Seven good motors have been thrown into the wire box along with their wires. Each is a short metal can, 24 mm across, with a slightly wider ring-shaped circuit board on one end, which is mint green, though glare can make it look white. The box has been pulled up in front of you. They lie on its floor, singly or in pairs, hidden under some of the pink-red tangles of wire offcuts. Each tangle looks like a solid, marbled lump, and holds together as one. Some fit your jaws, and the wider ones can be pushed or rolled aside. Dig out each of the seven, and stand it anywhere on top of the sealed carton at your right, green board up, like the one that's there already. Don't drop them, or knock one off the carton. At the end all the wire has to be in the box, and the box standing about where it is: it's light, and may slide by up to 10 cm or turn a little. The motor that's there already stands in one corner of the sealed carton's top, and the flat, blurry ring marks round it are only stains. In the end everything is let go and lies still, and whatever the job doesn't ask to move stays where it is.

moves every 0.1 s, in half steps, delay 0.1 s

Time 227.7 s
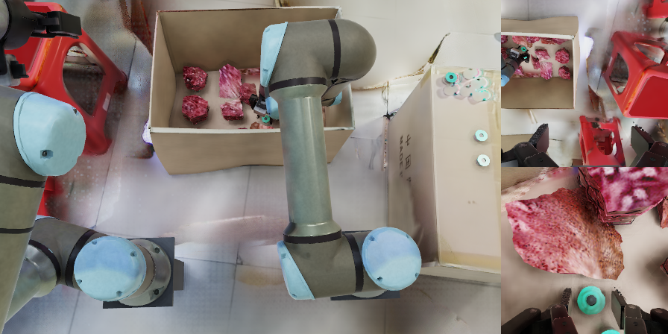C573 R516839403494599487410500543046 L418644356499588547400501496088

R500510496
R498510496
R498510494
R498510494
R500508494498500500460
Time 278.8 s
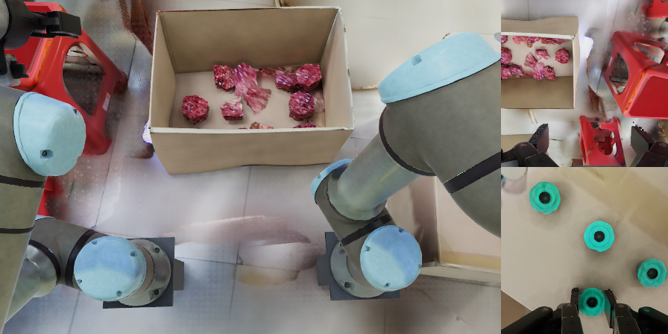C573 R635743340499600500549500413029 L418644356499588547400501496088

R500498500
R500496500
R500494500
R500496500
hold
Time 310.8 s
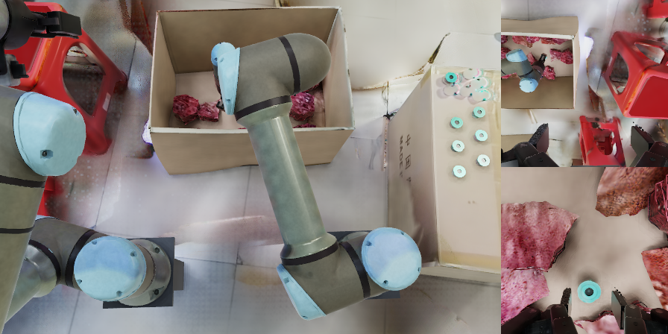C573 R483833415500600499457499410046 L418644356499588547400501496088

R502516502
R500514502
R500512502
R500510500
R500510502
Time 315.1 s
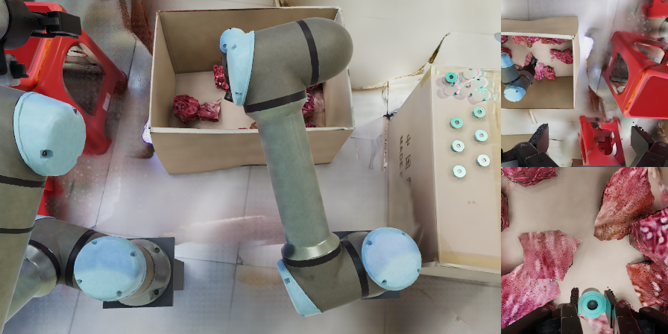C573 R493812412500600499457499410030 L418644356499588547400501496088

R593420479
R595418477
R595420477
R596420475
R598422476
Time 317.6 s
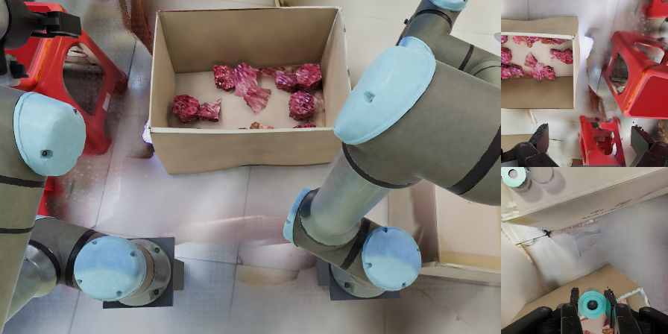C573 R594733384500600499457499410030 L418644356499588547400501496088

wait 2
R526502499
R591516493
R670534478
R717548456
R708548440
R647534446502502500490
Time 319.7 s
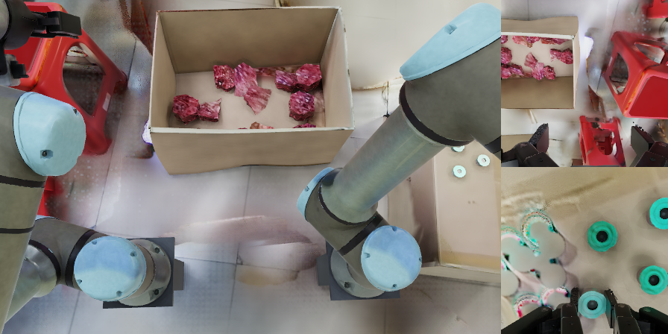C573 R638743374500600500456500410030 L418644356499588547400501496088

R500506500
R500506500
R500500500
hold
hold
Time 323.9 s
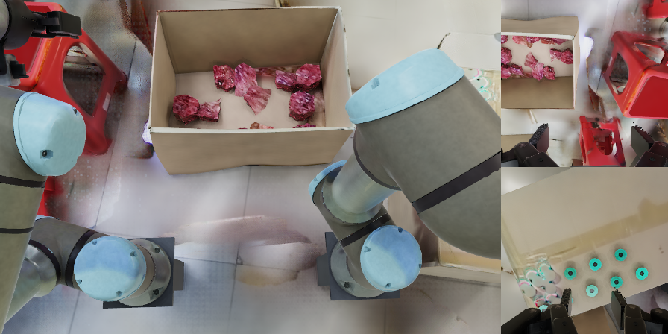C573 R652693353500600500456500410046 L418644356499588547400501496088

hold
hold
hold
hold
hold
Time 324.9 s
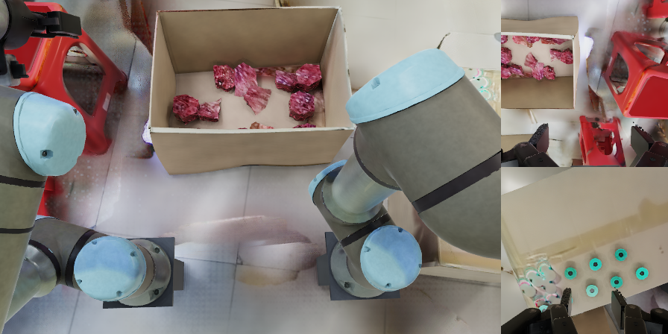C573 R652693353499600500456500410046 L418644356499588547400501496088

done
